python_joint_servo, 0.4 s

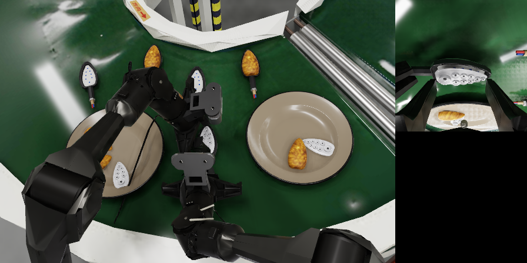R joints 70 126 -82 -64 52 112, 322 71 24, 76 -1 -65, 2 100 0, 14. L joints -20 121 -97 -25 65 80, 396 69 46, -1 -42 -91, 100 1 -1, 66. Camera -12 -6 856, 46 10 -88, 4 -99 -10
right.servo_j([1.229, 2.195, -1.429, -1.118, 0.915, 1.950])
right.gripper.move(0.014)
left.servo_j([-0.351, 2.109, -1.685, -0.434, 1.132, 1.389])
left.gripper.move(0.066)

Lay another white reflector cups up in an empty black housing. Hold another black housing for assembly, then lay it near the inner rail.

right.gripper.move(0.000)
left.servo_j([-0.351, 2.113, -1.680, -0.437, 1.125, 1.397])
left.gripper.move(0.057)
